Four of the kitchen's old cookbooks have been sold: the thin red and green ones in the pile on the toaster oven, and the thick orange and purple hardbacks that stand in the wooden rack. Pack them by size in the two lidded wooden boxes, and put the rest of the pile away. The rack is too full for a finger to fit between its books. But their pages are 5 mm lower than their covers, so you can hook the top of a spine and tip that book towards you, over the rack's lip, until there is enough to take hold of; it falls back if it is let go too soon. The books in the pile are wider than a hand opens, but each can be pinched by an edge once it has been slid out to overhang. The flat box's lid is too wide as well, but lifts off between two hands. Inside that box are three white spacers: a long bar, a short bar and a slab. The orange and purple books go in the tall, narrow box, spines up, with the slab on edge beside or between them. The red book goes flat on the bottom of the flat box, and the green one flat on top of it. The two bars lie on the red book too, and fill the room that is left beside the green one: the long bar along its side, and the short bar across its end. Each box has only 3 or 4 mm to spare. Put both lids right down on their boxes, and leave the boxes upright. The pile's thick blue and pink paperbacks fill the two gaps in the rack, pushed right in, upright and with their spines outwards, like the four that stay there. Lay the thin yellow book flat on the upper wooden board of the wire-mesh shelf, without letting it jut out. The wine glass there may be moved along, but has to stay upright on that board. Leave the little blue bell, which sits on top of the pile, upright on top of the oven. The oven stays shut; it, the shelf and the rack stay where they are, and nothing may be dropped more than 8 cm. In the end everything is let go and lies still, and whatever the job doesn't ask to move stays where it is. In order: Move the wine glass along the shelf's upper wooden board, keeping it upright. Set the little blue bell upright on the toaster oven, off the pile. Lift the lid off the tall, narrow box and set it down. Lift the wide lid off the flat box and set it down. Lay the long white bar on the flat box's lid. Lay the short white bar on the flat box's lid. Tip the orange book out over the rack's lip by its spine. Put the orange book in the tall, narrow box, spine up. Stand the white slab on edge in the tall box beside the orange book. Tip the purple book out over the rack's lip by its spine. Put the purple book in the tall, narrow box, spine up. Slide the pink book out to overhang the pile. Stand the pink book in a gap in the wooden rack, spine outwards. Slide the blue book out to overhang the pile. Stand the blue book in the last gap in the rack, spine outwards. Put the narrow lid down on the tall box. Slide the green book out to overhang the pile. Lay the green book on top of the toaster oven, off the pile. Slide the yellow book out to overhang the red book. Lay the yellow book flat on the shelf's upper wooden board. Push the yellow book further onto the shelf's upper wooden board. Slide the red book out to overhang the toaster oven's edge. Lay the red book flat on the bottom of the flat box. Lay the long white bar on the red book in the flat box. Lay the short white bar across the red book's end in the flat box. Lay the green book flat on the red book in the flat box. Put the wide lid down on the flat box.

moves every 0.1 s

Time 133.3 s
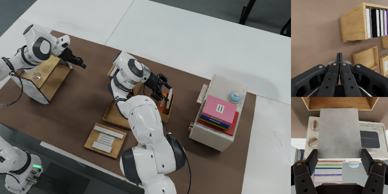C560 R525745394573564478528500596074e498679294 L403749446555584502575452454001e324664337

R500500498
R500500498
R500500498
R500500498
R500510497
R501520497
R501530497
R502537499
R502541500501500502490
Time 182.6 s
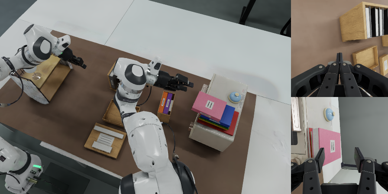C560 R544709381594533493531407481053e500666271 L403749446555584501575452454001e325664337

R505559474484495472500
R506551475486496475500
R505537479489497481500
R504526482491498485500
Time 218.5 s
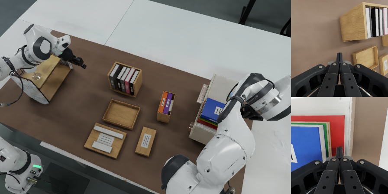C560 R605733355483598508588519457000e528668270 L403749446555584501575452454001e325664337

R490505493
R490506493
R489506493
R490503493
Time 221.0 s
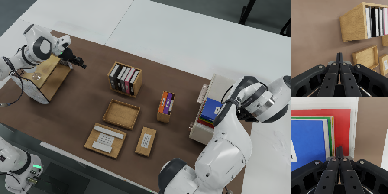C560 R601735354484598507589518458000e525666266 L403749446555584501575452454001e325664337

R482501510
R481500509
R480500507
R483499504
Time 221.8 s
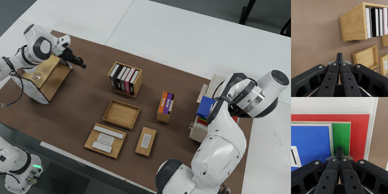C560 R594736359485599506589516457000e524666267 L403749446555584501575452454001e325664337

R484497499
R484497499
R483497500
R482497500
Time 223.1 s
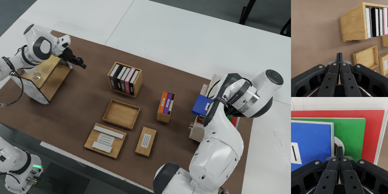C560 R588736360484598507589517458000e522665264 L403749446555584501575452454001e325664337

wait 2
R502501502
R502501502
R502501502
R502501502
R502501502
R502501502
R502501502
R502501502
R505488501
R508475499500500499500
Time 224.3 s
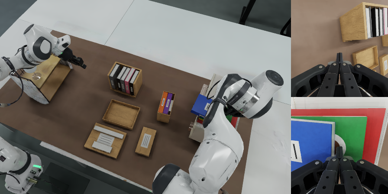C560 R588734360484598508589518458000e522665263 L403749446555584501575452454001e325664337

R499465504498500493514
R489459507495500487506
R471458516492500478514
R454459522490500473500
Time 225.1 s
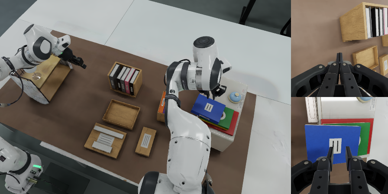C560 R567713373535593493584465459028e513664264 L403749446555584501575452454001e325664337

R457466522489502467518
R460469526488502467509
R466481524487502467514
R470490522487501467506
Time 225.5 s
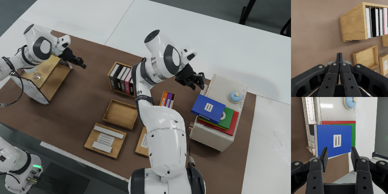C560 R552704380566574486567434465045e506666272 L403749446555584501575452454001e325664337

R478505514487499468510
R483515507487498468500
R492528495487496469505
R498539485487494469500
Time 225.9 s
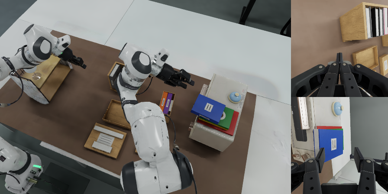C560 R544709385587546483542413476053e500670279 L403749446555584501575452454001e325664337

R504550475486491469500
R509557468485490469500
R510554468487490473500
R511547470488490477500
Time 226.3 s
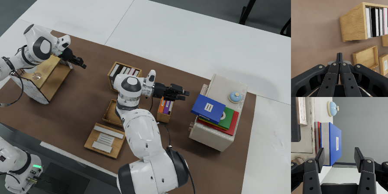C560 R544724380597519488518402490054e498670279 L403749446555584501575452454001e325664337

R510534476491492483500
R509524482493494487500
R508514488495497492500
R507508492496499494500
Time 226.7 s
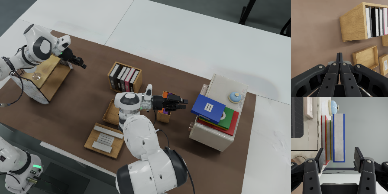C560 R545734374600503495503400498054e497670279 L403749446555584501575452454001e325664337

R507503495497500496500
R507500496498501497500
R506499497
R506499497
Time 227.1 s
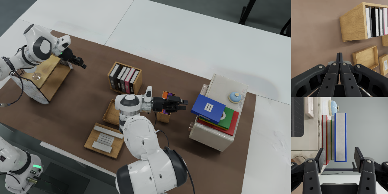C560 R545735374600501496501400499054e497670279 L403749446555584501575452454001e325664337

R506499497
R506499497
R506499497
R506498497
R504499498
R503499499
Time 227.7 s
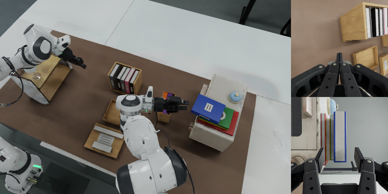C560 R546735373600500495500400500054e497670279 L403749446555584501575452454001e325664337

hold
hold
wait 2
R509499500
R516499500
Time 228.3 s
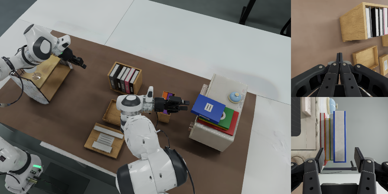C560 R547735373600499495499400500054e497671280 L403749446555584501575452454001e325664337

R521500500
R517501500
R514503500
R511503500
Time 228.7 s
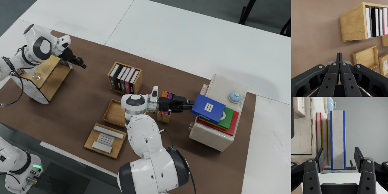C560 R552734373600498493498400500054e498671280 L403749446555584501575452454001e325664337

R510503500500499503500
R511502500
R511502500
R511501500
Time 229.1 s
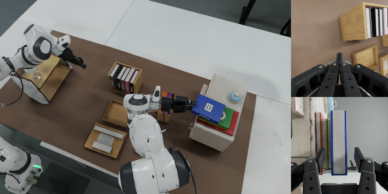C560 R555734372600498492498400500054e499671280 L403749446555584501575452454001e325664337

R510501500
R507501500500498502500
R504501500500498502500
R502501499500498502500
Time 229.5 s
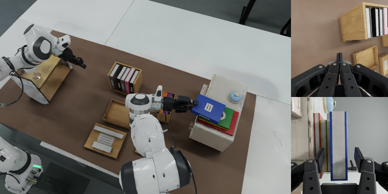C560 R557734372600498492498400500054e499671280 L403749446555584501575452454001e325664337

R501502500500498503500
R501502500500498503500
R501502500500498503500
hold
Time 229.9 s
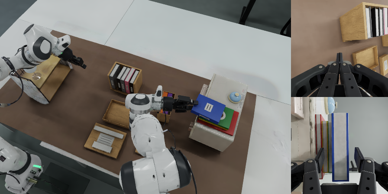C560 R557735373600499492499400500054e500671280 L403749446555584501575452454001e325664337

R501499497
R500498497
R500497497
R500498498
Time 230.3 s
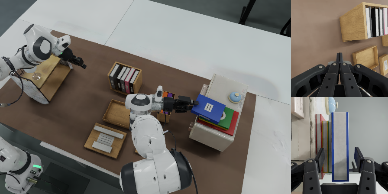C560 R558735373600500493500400499054e500670279 L403749446555584501575452454001e325664337

hold
hold
hold
hold
hold
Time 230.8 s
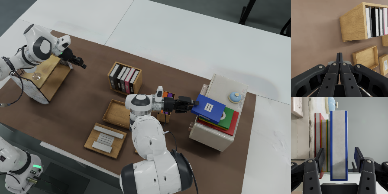C560 R558734372600500494500400500054e500669278 L403749446555584501575452454001e325664337

R499501501500500499460
R499501501500500499460
R499501501500500499460
R499501501500500499464
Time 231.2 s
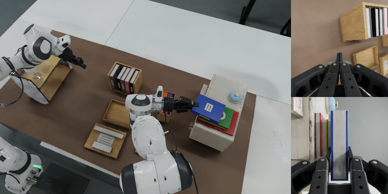C560 R558734372600500494500400500027e500669278 L403749446555584501575452454001e325664337

R499501501500500499473
R499501501500500499473
R499501501500500499473
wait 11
R494491503
R489483505
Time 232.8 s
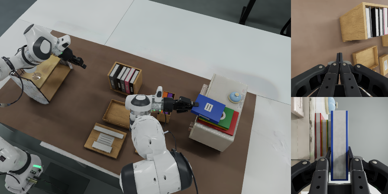C560 R557734373600500494500400500027e500670278 L403749446555584501575452454001e325664337

R479472511502500506490
R472462516504500511490
R463452523506499520490
R456446528508498527490
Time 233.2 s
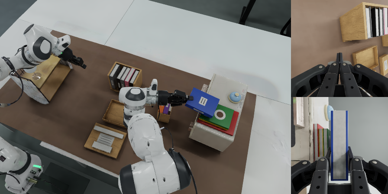C560 R550729378600506496506400496027e499670278 L403749446555584501575452454001e325664337

R452443532510496532490
R451441534511495534490
R451442535511494534490
R451444536511494534490
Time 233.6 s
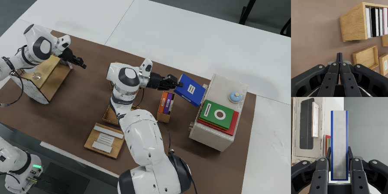C560 R533713390591541503540410484027e499668275 L403749446555584501575452454001e325664337

R450449538511494534490
R450452539511494534490
R449461542512494533490
R448469545512495533490
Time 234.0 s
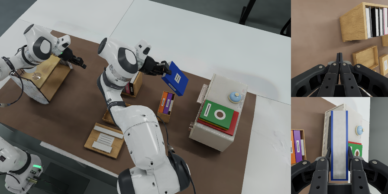C560 R520702398575565512566428477027e498669276 L403749446555584501575452454001e325664337

R448480546512496533490
R448487546513496533490
R448495545514497532490
R447501543515498532490
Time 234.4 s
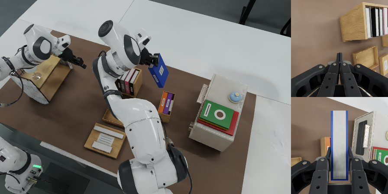C560 R501702412547585524587460471027e498672283 L403749446555584501575452454001e325664337

R446509539515500533490
R444515536516501533490
R444523532516502534490
R444530528516503534490
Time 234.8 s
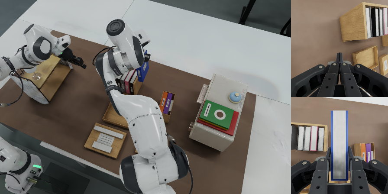C560 R484710424518591536594494467027e499674286 L403749446555584501575452454001e325664337

R445535524515504534490
R446536520515504533490
R453529514514504529490
R461521509512504526490
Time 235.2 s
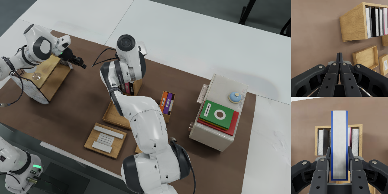C560 R467726433491588547590527466027e500674286 L403749446555584501575452454001e325664337

R472509504510504520490
R480501503509503516490
R488492501507503512490
R492488501506502509490
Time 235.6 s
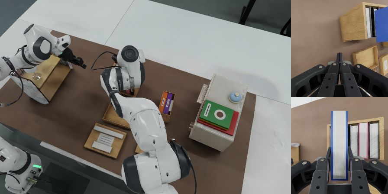C560 R460732435480583553584542466027e501674286 L403749446555584501575452454001e325664337

R497487498504502506490
R500487497504501505490
R501486497503501504490
R502486497503501503490
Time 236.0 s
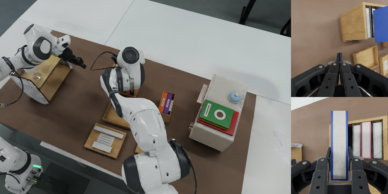C560 R459732436479582554583544466027e501674286 L403749446555584501575452454001e325664337

R502486496503501503490
R502486496503501503490
R502486496503500503490
R502487495
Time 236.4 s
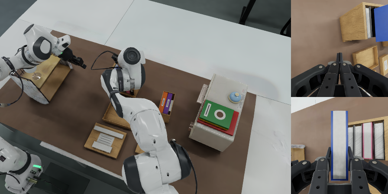C560 R459731436477580555581547465027e501673286 L403749446555584501575452454001e325664337

R502489495
R501493495
R500498497
hold
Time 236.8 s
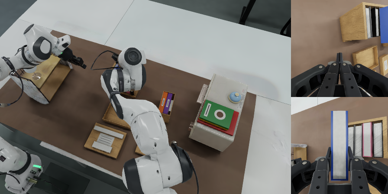C560 R460728434477580556581547466027e501672283 L403749446555584501575452454001e325664337

R500503502
R500502503
R500501504
R500500504
R499500504
R499500504
R499501504
R499501504
R498505504
R498508505
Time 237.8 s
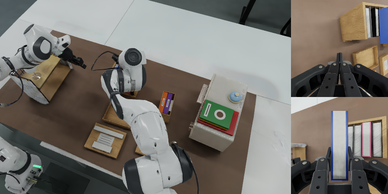C560 R460729434477580556582547467027e501672283 L403749446555584501575452454001e325664337

R497510505
R498511504
R498511502
R498511501
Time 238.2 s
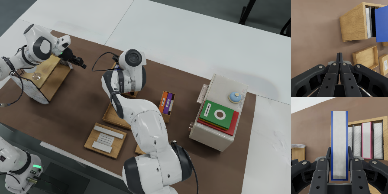C560 R460732435477580556582547467027e501673285 L403749446555584501575452454001e325664337

R498510500
R498507499
R498504498
R498502498
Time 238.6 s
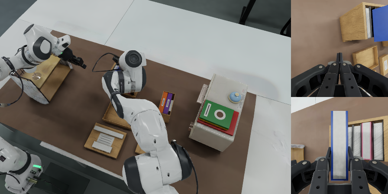C560 R460734436477580556582547467027e501673285 L403749446555584501575452454001e325664337

R498502497
R498502498
R499501498
R500500498
hold
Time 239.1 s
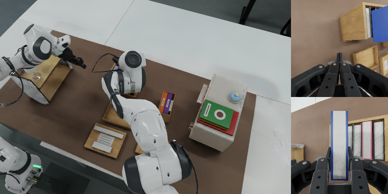C560 R460734435476580556582547467027e501673285 L403749446555584501575452454001e325664337

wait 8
R503500497
R505500496
R508501495
R511501495
R510501496
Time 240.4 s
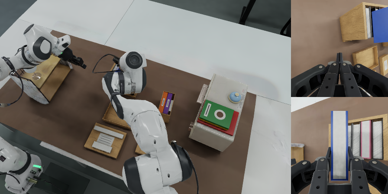C560 R460734435476579556582548467027e501673284 L403749446555584501575452454001e325664337

R508500497
R507501498
R506501499
R506501499
R506501499
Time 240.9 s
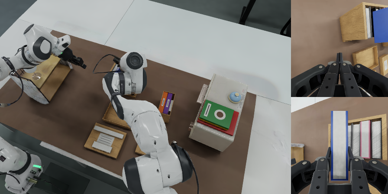C560 R461734434476579556581548467027e502672284 L403749446555584501575452454001e325664337

R506501499
R505501499
R503501499
R502502500
